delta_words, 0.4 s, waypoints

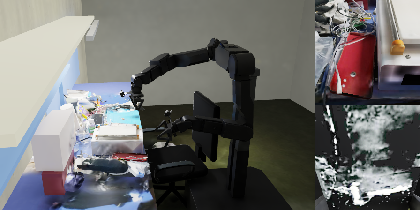R -131 659 1781, -4 100 0, -33 -1 95, 72. L 4 713 1503, -93 35 -10, -10 2 99, 99. Camera 848, 0 34 94, 100 0 0

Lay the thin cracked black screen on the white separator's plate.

R right 12 up 4 near 130 tipnear 7 cw 8 tipleft 25 close 7
